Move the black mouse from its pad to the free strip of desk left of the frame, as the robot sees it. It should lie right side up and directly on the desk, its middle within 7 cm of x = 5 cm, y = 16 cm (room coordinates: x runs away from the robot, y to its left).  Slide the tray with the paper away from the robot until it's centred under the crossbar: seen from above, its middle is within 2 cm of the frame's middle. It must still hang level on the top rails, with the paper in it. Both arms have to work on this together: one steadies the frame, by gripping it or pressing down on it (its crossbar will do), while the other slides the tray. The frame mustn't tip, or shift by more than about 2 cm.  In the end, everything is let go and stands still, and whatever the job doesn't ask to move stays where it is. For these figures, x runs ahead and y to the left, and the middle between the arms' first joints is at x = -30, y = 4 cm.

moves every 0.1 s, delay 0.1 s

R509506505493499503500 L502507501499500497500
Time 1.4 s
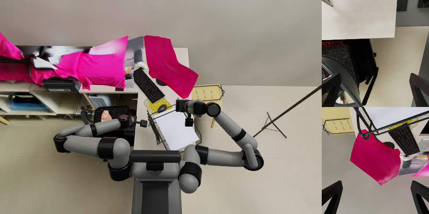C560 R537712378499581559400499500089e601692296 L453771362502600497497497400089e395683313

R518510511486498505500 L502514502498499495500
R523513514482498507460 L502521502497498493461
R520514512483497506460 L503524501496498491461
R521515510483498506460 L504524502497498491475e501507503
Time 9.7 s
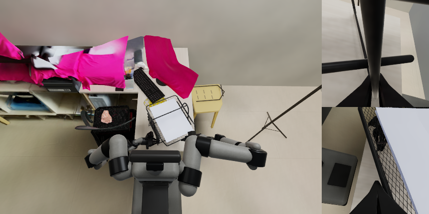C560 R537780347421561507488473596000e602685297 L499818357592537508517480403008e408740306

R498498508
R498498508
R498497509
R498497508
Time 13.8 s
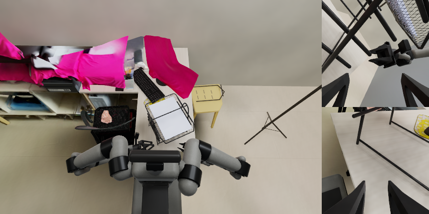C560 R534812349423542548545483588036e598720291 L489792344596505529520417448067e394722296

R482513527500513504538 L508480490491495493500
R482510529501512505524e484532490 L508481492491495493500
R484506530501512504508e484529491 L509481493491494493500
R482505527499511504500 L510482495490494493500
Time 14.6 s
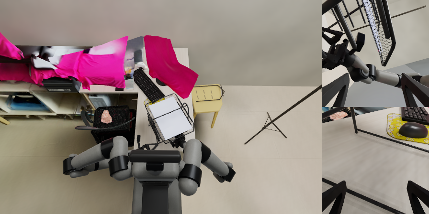C560 R522817372437536569571489570079e587740288 L497777339590495542508404473067e392719293

R489498529501509502500e481521498 L520489506492493494500
R487501529499510503500 L525494511490492494500
R485501520499507503500 L522493508492494494500
R491502519499507502500 L523494513493494495500
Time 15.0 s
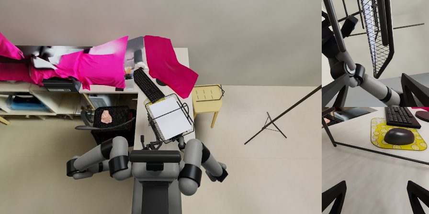C560 R518816385446533577579491560079e580748290 L505773341586495551502401486067e395725292

R493502522500507501500 L527497519491492496500
R491502523500508502500e477518501 L530495520491492496500e521529507
R491500527500509502500e473519502 L517489511496495496500e511512508
R490502528499509502500 L504483505501499497500
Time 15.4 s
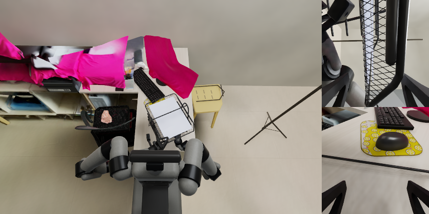C560 R517816393452533581584492553079e574752292 L514772346581497559498400497067e401734292

R487505525498508502500 L496480504504499497500
R489503526498508502500 L497478502504499496500
R492498527500508502500e471512509 L498480499503500496500
R494498524500508501500e472511506 L498478500503500495500
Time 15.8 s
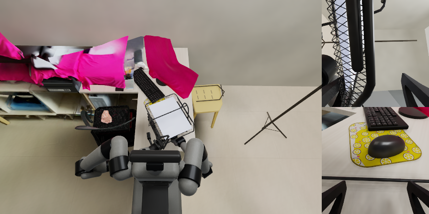C560 R513817406462534586591496542079e563758296 L515765347580492559493400496068e400732294

R494501512499505501500 L499483501503500496500
R493506504498503501500 L499485500503500497500e498492508
R495504506 L499484500504500496500e497491509
R495503506499503500500 L498485502504499497500
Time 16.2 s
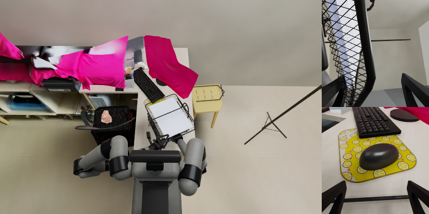C560 R512817412467534588593498536079e556761299 L515759346580486558489401493068e399730295

R497499505e487505498 L497491503502499498500
R499500503e487506495 L498492500501500498500
R498503499 L499489500502500497500
R493504497 L500488500502500497500e499494508
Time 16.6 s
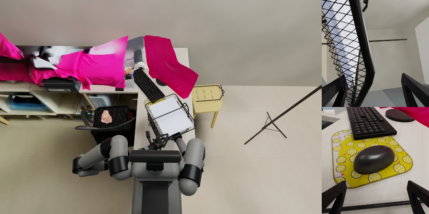C560 R513817415470534589594497533079e552762299 L514757347579484559487401490068e398728296

R495502500499500501500 L500489500502500497500e500493509
R496501500 L499491502503499498500
R497502500 L498493503503499499500
R498502499e491504495 L499493501
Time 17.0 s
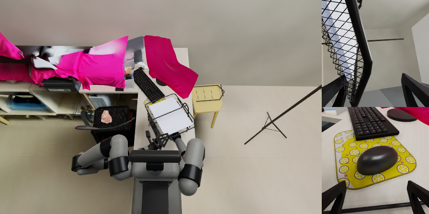C560 R511817415470534589595498533079e551762299 L514754347579481558485402489068e398726298

R498503499e491504495 L499495500
R497502497 L500495500
R495503496 L500494500
R495502497 L500494500
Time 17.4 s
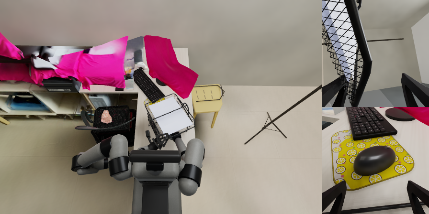C560 R512817416471534589595498532079e549763299 L514754347579481558485402489068e398726298

R495501497 L500494500
R497501498 L500497500
R498501498
hold
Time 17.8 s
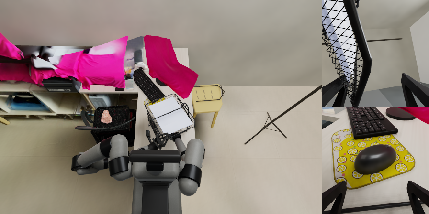C560 R512817416471535589595498532079e549763298 L514753347579480558484402488068e398726298

hold
hold
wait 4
R494503513497503501500
R489505526493506502500
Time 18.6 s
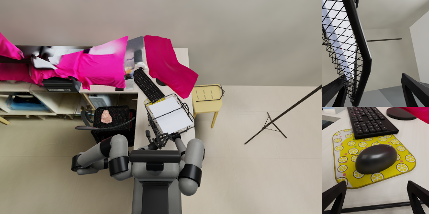C560 R512817415470534589595498532079e549763298 L514753347579480558484402488068e398726298

R486505535491509501500
R486502538492510500500
R491506530492510498500
R494510521492510497500e466489527
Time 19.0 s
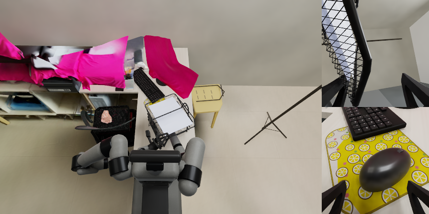C560 R504822426478546586597503524079e537760311 L514753347579480558484402488068e398726298

R497511513493509496500e470490519
R496511507494508497500
R502508501494503496500
R512501501494499494500
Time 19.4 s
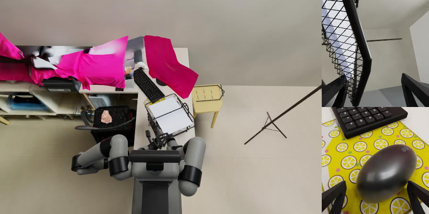C560 R501826430487554583599501515079e527757319 L514753347579480558484402488068e398726298

R521498501496500494500
R523498500497502495500e500505492
R523501498498503497500e498506489
R520503496499503500500
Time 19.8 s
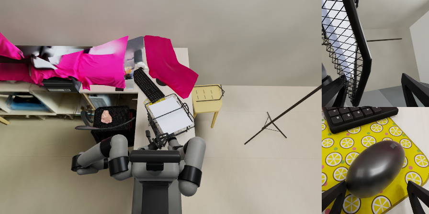C560 R507826431492560579599494515079e529757319 L514753347579480558484402488068e398726298

R515505495
R513504497
R512502498
R512502498499502499500e495503494
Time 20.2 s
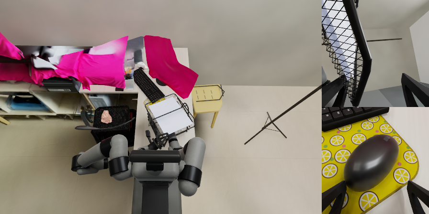C560 R511826430493560579599494514079e529759316 L514752347579479558484402488068e398726298

R513503498e494503494
R511503497
R509501498
R510500499
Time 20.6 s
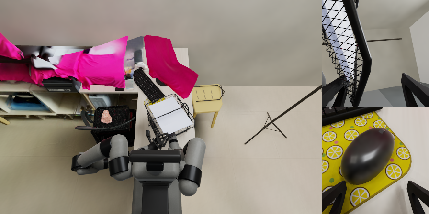C560 R514826429494561579599493513079e528760314 L514752347579479558484402488068e398726298

R509502498
R507504498
R506503499
R506503499
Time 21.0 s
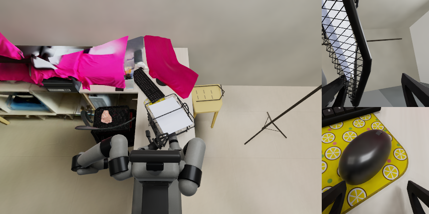C560 R515825429494561579599493513079e529760314 L514752347579479558484402487068e398726298

R505503499
R504502499
R502500500
hold
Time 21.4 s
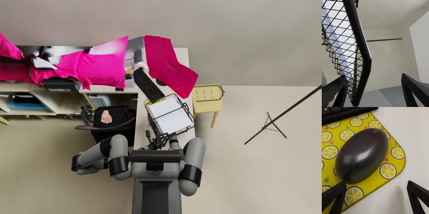C560 R517826429495561579599493512079e529760314 L514752347579479558484402487068e398726298

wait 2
R497490506503498502460
R494480513505494503460
R489475521507491504465
R486477525508490504485
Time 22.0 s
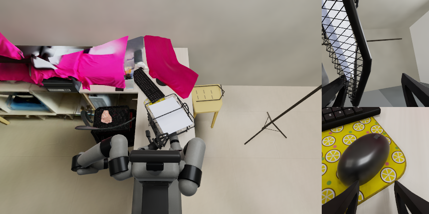C560 R516823431489559580599496516038e530760314 L514752347579479558484402487068e398726298

R485482526507490504500
R487493521505491504500
R493502513503494503500
R495507507501495501500
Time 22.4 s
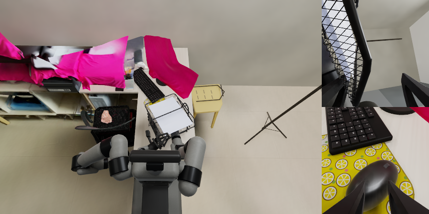C560 R512818440476551583596499529029e532756321 L514752347579479558484402487068e398726298

R496507503501497501500
R498509500500498500500
R500508492
R502507485
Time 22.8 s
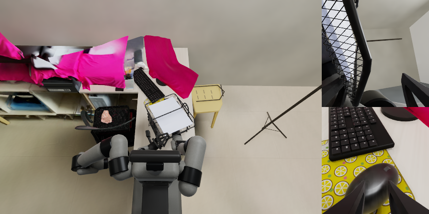C560 R511818443472548583595499532029e532753326 L514752347579479558484402487068e398726298

R505510480
R504509480
R503506482
R502505483
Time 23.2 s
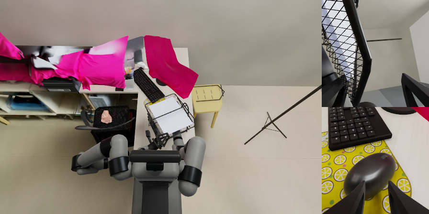C560 R514820437473549583595499532029e534757319 L514752347579479558484402487068e398726298

R502501486
R501500486
R499501490
R495497494502503501500
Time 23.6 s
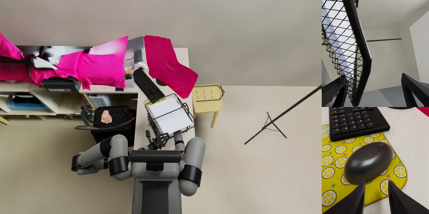C560 R517821432473550583595499531029e536761312 L514752347579479558484402487068e398726298

R493489498504507501500
R494485499506509501540
R494483500507509502540
R496489501505505501537
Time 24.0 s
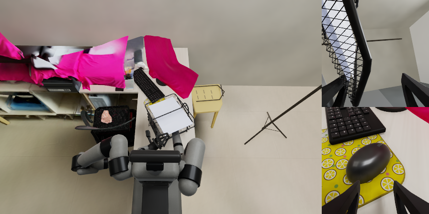C560 R516818430480546587597499523053e534762309 L514752347579479558484402487068e398726298

R495494500502502501518
R496496501501500500508
R496496501
R496496501
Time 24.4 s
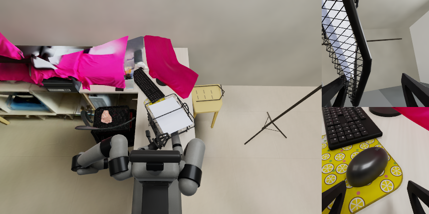C560 R516817430482544588598499520080e533763307 L514752347579479558484402487068e398726298

R496496501
R498497501
hold
hold
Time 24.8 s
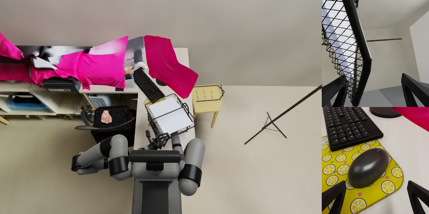C560 R516816430482543588598499520080e533763307 L514752347579479558484402487068e398726298

hold
hold
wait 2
R496500508502499501471 L500497501499500500500
R493501515504497502471 L500495501498499501500
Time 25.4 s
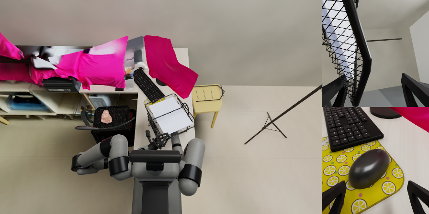C560 R515816431482542589598499520074e532762308 L514752347579479558484402487068e398726298

R494502519503496502483 L500495502
R501498522503496501500 L500497501
R499497522501496501500 L500497501e499491509
R498498518499496500500 L500496501e499490511
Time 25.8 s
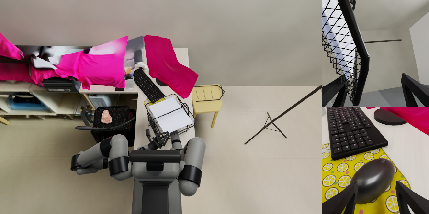C560 R513817437478539589597500524050e532759316 L514749347578480559484402489068e397725298

R499497513 L499498503
R501498510499499500500 L499500503
R501501508497499500500
R501501508497499499500 L500503500
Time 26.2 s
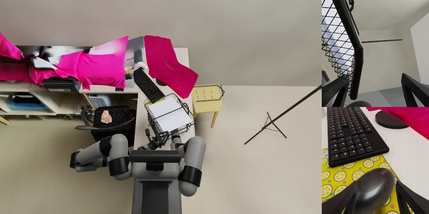C560 R512816442476539589596500526050e531755322 L513748348579481559485402488068e397722301

R501500508 L500503500e501495507
R501502504498499500500 Le501494509
R502502503498499499500
R503501505498499499500 L500498501
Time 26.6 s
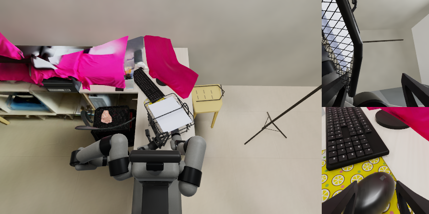C560 R512816445475542587596500527050e531752327 L513749347579482559485402489068e397721303

R503501506497499499500
R502500505
R501501502
R502503499 Le501496506
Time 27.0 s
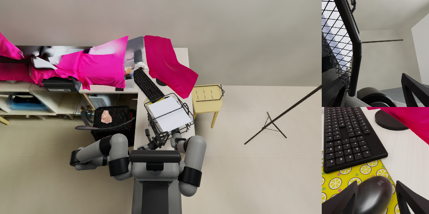C560 R512815447475543587596499528050e531750329 L513749348579482559486402489068e397721303

R502504498 Le501496505
R502503499
R502503499 L499503501
R502503499 L500503500
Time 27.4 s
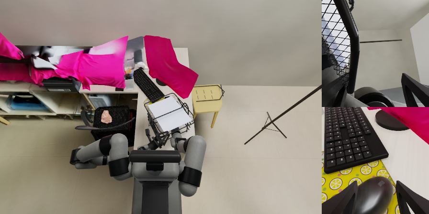C560 R512815447475544586596499528050e531750329 L514748348578481559484402489068e398720304

R501502499
hold
hold
hold
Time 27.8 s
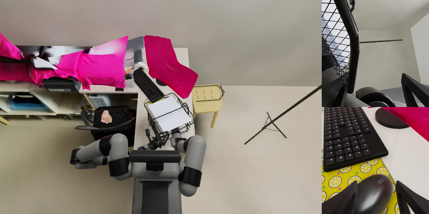C560 R512816446475544586596499528050e531750329 L514749348578481559485402489068e398720304

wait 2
L500502500
L500505500
L500507500
L500507499
L500506500
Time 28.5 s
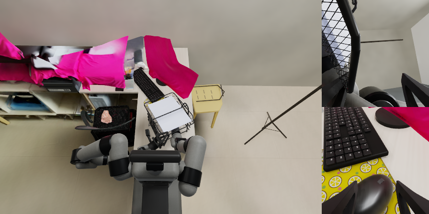C560 R512816446475544586596499528050e531750329 L514750348579481559485402488068e398721305

L500506500e502499505
R500504498500501500500 L501503500e502498506
R500507496500502500500
R501509495501503500500 L500498501
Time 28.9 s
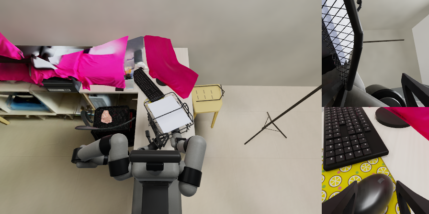C560 R512817446475545586596500528050e531750329 L514753347579482559485402489068e399721306

R501507496501503500500
R502508495499503500500
R503509494498502499500
R506507493499504499500
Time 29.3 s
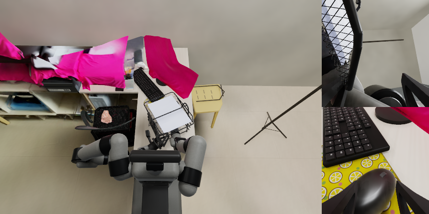C560 R512819445476544587596500527050e530750329 L514753347579482559485402489068e399721306

R509506490499506499500
R512508483499509500500 Le501496505
R515508480499511500500 Le501496506
R516509478499512499500
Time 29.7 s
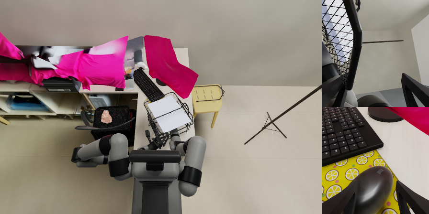C560 R515818442484544588598500518050e529754324 L513752347578481559485402489068e399720306

R516508478499512499500
R515509477499511500500
R514509478499511500500
R509508484499507500500
